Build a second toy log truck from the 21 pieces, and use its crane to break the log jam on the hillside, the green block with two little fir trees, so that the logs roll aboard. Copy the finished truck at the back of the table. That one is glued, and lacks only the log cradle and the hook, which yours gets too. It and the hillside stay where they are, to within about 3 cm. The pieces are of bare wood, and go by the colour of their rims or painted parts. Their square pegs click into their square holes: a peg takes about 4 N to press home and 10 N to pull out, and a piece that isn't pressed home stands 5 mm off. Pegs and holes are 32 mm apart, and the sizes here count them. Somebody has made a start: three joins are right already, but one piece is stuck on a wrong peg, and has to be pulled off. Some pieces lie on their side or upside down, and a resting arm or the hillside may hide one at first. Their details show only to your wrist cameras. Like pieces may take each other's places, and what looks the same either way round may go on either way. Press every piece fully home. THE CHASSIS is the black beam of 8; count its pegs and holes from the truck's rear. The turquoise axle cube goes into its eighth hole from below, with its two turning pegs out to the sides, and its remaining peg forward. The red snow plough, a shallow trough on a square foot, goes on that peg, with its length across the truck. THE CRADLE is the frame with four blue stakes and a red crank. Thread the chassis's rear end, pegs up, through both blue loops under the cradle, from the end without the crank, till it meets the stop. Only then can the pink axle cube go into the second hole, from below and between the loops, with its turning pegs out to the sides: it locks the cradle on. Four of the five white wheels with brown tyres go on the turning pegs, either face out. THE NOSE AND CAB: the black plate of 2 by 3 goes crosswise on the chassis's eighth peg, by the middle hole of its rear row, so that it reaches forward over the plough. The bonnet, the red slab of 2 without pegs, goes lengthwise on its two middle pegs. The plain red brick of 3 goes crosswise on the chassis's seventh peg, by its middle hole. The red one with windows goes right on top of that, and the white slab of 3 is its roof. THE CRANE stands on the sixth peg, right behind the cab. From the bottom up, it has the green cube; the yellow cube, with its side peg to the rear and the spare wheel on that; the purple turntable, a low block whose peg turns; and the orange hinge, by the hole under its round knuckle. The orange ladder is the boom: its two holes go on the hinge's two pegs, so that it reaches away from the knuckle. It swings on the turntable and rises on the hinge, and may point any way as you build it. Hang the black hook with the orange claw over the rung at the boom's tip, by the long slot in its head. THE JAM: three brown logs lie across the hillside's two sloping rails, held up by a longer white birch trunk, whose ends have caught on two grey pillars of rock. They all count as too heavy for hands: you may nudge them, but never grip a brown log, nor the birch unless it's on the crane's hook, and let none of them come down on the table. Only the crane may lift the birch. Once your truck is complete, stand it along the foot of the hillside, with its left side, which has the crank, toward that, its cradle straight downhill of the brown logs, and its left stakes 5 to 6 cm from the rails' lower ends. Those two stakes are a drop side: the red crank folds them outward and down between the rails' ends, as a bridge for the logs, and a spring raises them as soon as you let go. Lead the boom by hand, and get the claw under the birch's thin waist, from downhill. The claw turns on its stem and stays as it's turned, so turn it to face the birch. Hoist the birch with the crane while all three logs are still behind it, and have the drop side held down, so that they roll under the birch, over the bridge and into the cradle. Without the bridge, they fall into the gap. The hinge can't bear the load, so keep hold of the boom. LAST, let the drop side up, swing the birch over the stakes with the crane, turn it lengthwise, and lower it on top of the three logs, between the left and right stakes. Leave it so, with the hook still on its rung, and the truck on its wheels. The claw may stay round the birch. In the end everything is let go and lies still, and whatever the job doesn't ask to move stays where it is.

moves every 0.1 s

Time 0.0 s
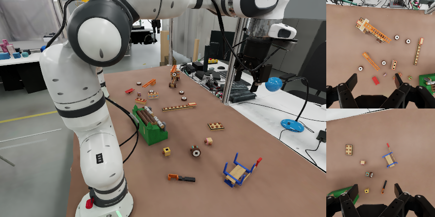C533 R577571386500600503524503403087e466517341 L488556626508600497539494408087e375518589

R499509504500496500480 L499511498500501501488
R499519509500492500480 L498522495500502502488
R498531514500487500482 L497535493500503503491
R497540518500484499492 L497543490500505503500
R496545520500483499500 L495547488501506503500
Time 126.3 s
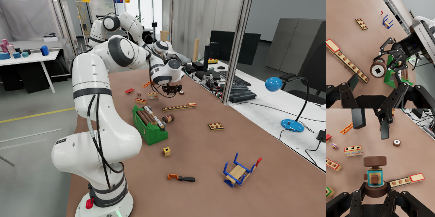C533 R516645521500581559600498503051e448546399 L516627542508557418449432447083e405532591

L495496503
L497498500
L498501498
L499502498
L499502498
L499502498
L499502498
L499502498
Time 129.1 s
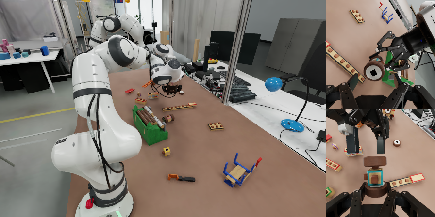C533 R516644521499581559600499503051e448546399 L513633533503559419450431448083e407534588

L513505491499497499500
L513504491499497499500
L514503492499497498500
L514502493499497498500
L513501495499497498500
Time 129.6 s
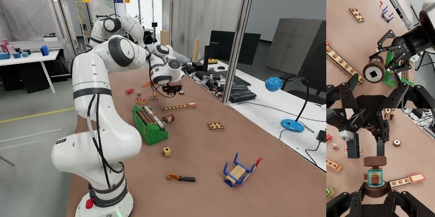C533 R516644521499581559600499503051e448546399 L513634532502559419450431448083e408534587

L513500495499497498500
L513500496499497498500
L513500496499497498500
L513500496499497498500
L513501496499497498500
L511500495498498499500
L508500496
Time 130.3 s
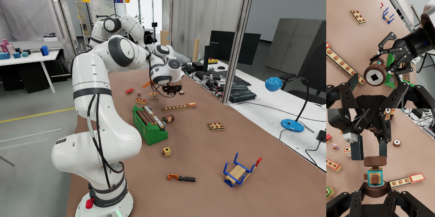C533 R516644521499581559600499503051e448546399 L515634531504559420450431447083e408534587

L506500498
L505499499
L505498499
L504498499
L504498499
L504498499
L504498499
L504498499
L504498499
L504498499
L503499499
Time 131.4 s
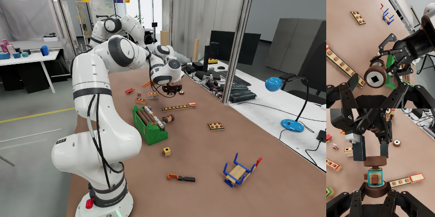C533 R516644521499581559600499503051e448546399 L516634530504558419451431447083e409535587

L502500500
hold
L501500500500500499460
L501500500500500499460
L501500500500500499460
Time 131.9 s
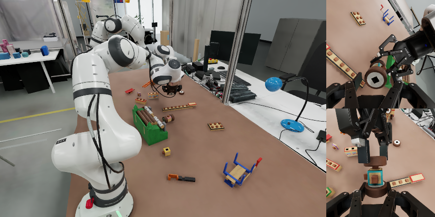C533 R516644521499581559600499503051e448546399 L516634530505558419451430448065e409535588

L500500500500500499460
L500500500500500499460
L500500500500500499460
L500500500500500499460
L499500500500500499460
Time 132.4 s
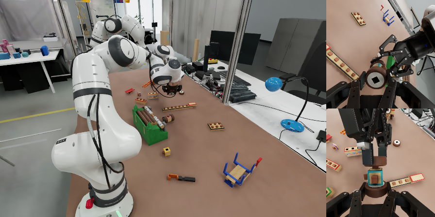C533 R516644521499581559600499503051e448546399 L517634530505558419451431447052e409535588

hold
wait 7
R498499502 L498503495500501501490
R498497503 L497505491500502502490
R498497504 L497506489500502503490
R498495505 L497507487500503504490
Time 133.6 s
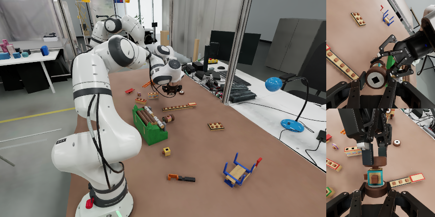C533 R516644521499581559600499503051e448546399 L516635530505558419451431448052e409535588

R498494506501500500490 L496508484500503504490
R498493507 L496509483500503504490
R498490509 L497508483499502503490
R498488511502500499490 L497507484498501502490
R499488511 L497506485497501502490
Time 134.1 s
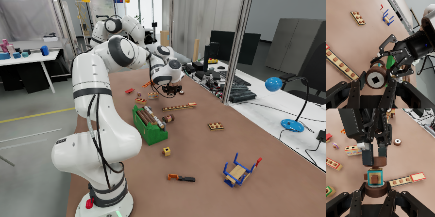C533 R515645520499581558600499503051e448546399 L516635530505557418451430448052e410536588

R499488512 L497506485495502502490
R498488512 L497506485496504503490
R498488512 L496506485496505504490
R497487512 L496505485498507505490
R497487512 L496505485499507506490
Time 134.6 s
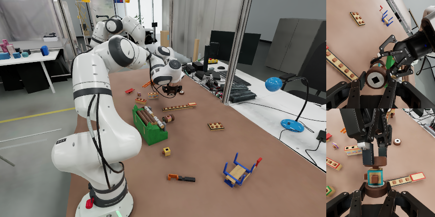C533 R516645520499581558600499503051e448546399 L517636530505556417451429449052e411536588

R497487512 L496505485501507506490
R497487512 L496505485503507506490
R497487512 L495505485505505505490
R497487512 L495505485506504504490
R497487512 L495505485505502503490
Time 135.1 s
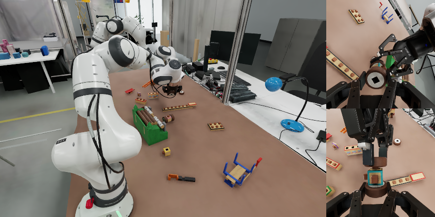C533 R516645520499581558600499503051e449546399 L517636529501558418451429449052e412537588

R497487512 L495505485505500502490
R497487512 L495505485504498501490
R496487513 L494505486503497500490
R496488512 L494505487501497500490
R496488512 L493504488499497500490
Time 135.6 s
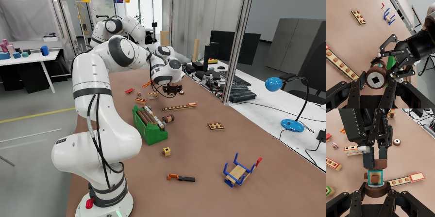C533 R516645520499581558600499503051e449546399 L517636529504559419451431447052e411536587

R496488512 L493504488497499500490
R496488512 L494504488496501501490
R496488512 L494504488497503502490
R496488512 L494504488498504503490
R496488512 L494503488499505504490
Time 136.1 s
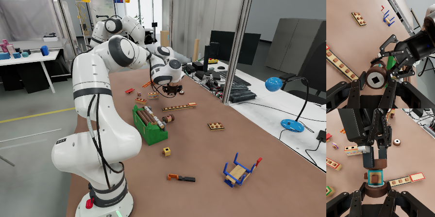C533 R516645521499581558600499503051e449546399 L517636529506557418452430447052e410536588

R496489512 L494504488500505504490
R496489511 L494504487500505504490
R496490510 L494505487500505504490
R496490510 L494505486500505504490
R496490510 L494505486500505504490
R496490510 L494505486500505504490
R496490510 L494505486500505504490
R496490510 L494505486500505504490
R496490510 L494505486500505504490
R496490510 L494505486500504504490
R496490510 L494505486500504504490
R496490510 L494505486500504504490
R496490510 L494505486500504504490
R496490510 L494505486500504504490
R498495505 L497502493500504504532
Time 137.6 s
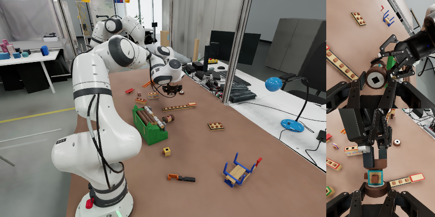C533 R516644521499581558600499504051e449546399 L517636529506557418451430448052e410536588

R500500500 L500500500500504504532
L500500500500504504532
R501504496 L500501501501504504523
R503508492 L499499505501504504514
R504509491 L497497509501504504500
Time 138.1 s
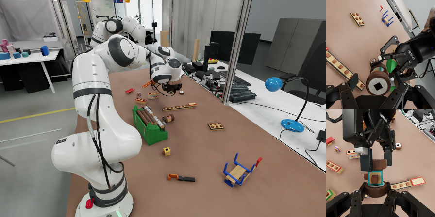C533 R515642523498580560600499505051e448546399 L518635529505556418451429449084e411537588

R504509491 L497493515501503504500
R504508491 L496490520502503504500
R503507493 L495488524502503504500
R503506493 L494486524502503504500
R503506493 L493486522502503504500
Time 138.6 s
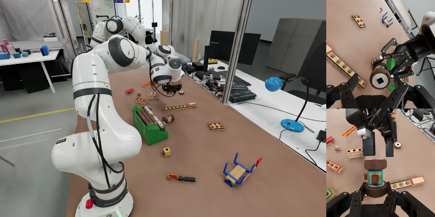C533 R515643523498580560600499504051e448546399 L519632534505556417451429450084e411537590

R503506493 L492487519502503504500
R503506493 L491488516503503504500
R503506493 L491490514503503504500
R502505494 L491490514503503505500
R501503496 L490491514503503505500
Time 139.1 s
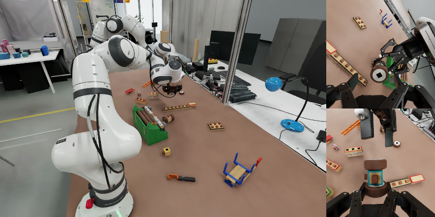C533 R516644521499580560600498503051e448546399 L519629538505555417450429450084e410536591

R500501498 L491491514503503505500
L491493513503503504500
L491494510503503504500
L490496508503503504500
L490496507503503504500
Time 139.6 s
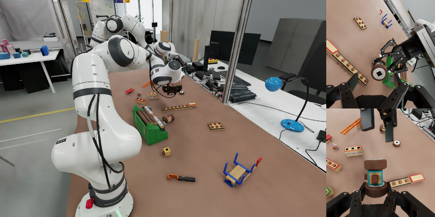C533 R516645521500580560600498503051e448546399 L519628540505556417450429450084e409536592

L490497507503503504500
L490497507503503504500
L490497507503503504500
L490497507502503504500
L490497507502503504500
L493497506502502504500
L494497504502502503500
L494498503502502503500
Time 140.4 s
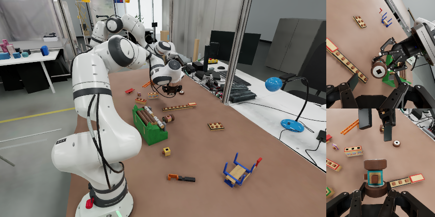C533 R516644521500580560600498503051e448546399 L518628541503556417451429450084e409535592

L494498503502502503500
L495498503502502503500
L495498503502502503500
L495498503502501503500
L495498503502501503500
L495498503502501503500
L495498503502502503500
L495498503502502503500
L495498503502502502500
L495499503502501502500
L495499503502501502500
R503498493498497499490 L495499503502501502500
R507495486495494499490 L495499503502501502500
R512493476489489497490 L495499503502501502500
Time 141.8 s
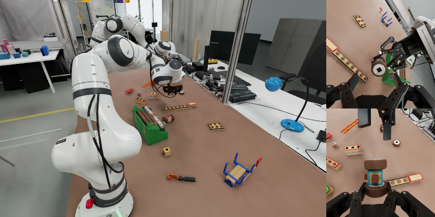C533 R517644519499581558600497506051e448545399 L518628541503556418451429450084e409535592

R515491469485486496490 L495499503502501502500
R516492468483483495490 L496499501
R515495469482483495490 L497499500
R515499474483481495490 L498500499
R516502478484480494490 L498501499
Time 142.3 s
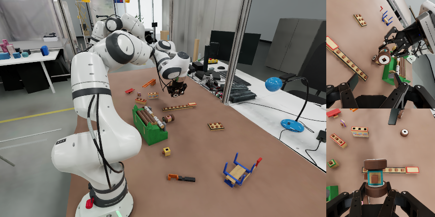C533 R522641507493591540596494529051e451543397 L517627542502557418451429449084e408535592

R518505482485478493490 L498501499
R522507484486477492490 L498501499
R524510486487476492490 L498501499
R526513487488476492490
R527517489489476492490
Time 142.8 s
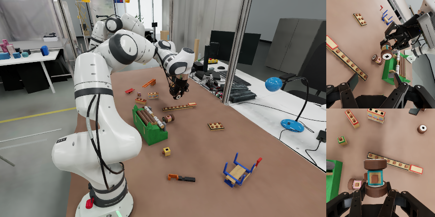C533 R526642499490596526583494556051e454544398 L517627541501558418452429449084e408535591

R526518490490475492490
R525520493491474492490
R523521495492474492490
R522523498493474493490
R521525499493474494490
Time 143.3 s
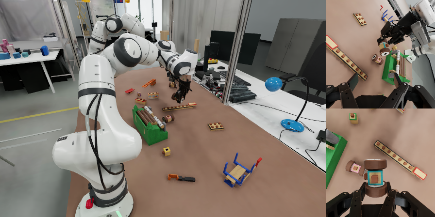C533 R532646495491598516560492580051e457548401 L517627542501558418452429449084e408535591

R521526501494474494490
R521527503494474495490
R519529505494474495490
R518531507493474495490
R517533510493474495490
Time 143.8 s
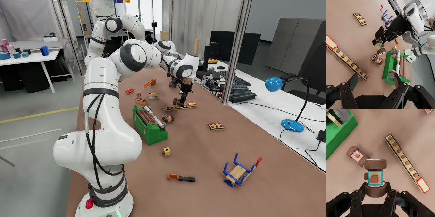C533 R535654494492599510530493595051e461554404 L517627542501558418452429449084e408535591

R517535513493474494490
R515537516493474494490
R514537517492476494490
R513532515493482495490
R511528515494487496490
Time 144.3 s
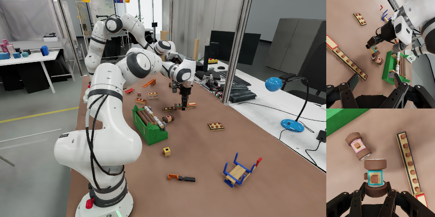C533 R537664499496600502501498600051e464564409 L517627542501558418452429449084e408535591

R510524514495490497490
R509520513495492498490
R509517512495494498490
R509516510496496498490
R509516509496496498490
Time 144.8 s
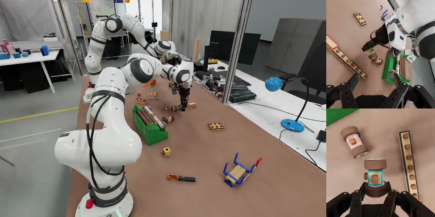C533 R537668503498600499492501600051e466570411 L517627542501558418452429449084e408535591

R508516508497497498490
R508516507497497498490
R508515506497498499490
R508512504497498499490
R508511502
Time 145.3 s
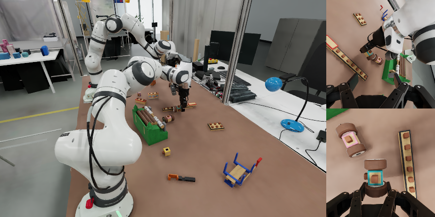C533 R537670505500600498489502599051e467574412 L517627542501558418452429449084e408535591

R508509501
R508509500
R508508499
R508508499
R507508499
R507509499
R507509499
R507509499
R507509499
R507509499
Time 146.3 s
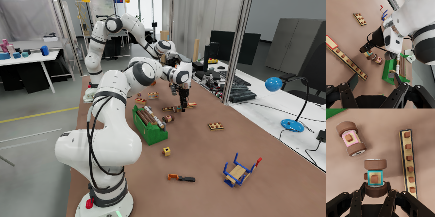C533 R537671504500600497488503599051e468575412 L517627542501558418452429449084e408535591

R507507501
R505504503
R502500504
R499498504
R498497504
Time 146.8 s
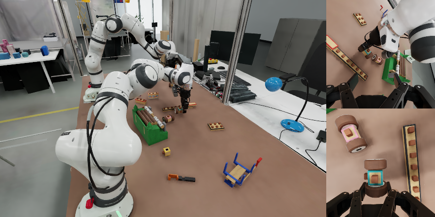C533 R539673504500600496487504599051e470577412 L517627542501558418452429449084e408535591

R497497503
R498498503
R498498502
R498498502
R498498502
R498498502
R498498502
R498504502500502501490
R498510501500501502490
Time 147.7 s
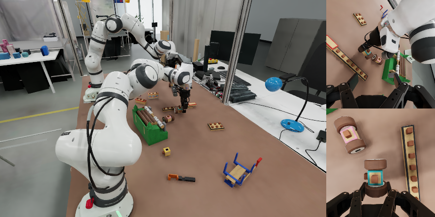C533 R539673505500600496488504599051e471577412 L517627542501558418452429449084e408535591

R499510501
R500513501
R500512502501500502490
R500510503
R500509504502500503490
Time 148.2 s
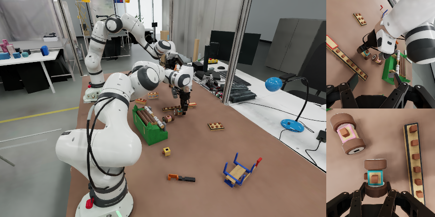C533 R539677504498600495488505599051e472580413 L517627542501558418452429449084e408535591

R500509504502500503490
R499507504502500503490
R499506504502500503490
R497506505502500503490
R497506505502500503490
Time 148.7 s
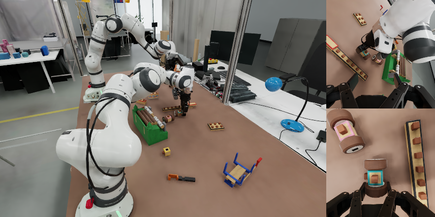C533 R539680504497600495488505599051e473581413 L517627542501558418452429449084e408535591

R497506505502500503490
R497505505502500503490
R497505505502500502490
R497505505502500502490
R497505505
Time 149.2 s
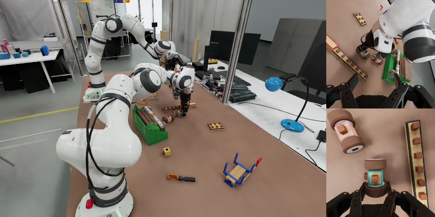C533 R539680504496600495488505599051e474582413 L517627542501558418452429449084e408535591

R497505504
R497505504
R497505504
R497505504
R497505504
R497505504
R497505504
R498505503
R498505503
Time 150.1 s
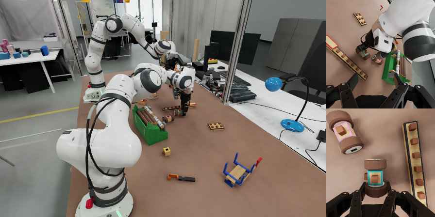C533 R539680504495600496489503599051e474582413 L517627542501558418452429449084e408535591

R498505502
R498505502
R498505502
R498505502
R498505502
R498505502
R499505502
R499505502
R499503501501499500532
R500500500501499500532
R500500500500499500533
R502498499500499499525
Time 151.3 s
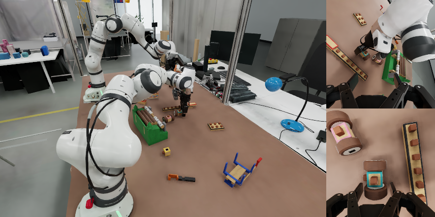C533 R538681505493600497489503599072e474583413 L517627542501558418452429449084e408535591

R503491500500499498516
R504485500500499499507
R504477500
R505471499
R506463497
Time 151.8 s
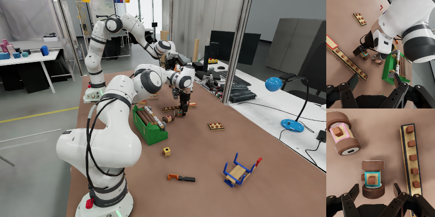C533 R538679506494600497487502599084e475583413 L517627541501558418452429449084e408535591

R506455495
R505453494
R505453494
R504464493
R504474492
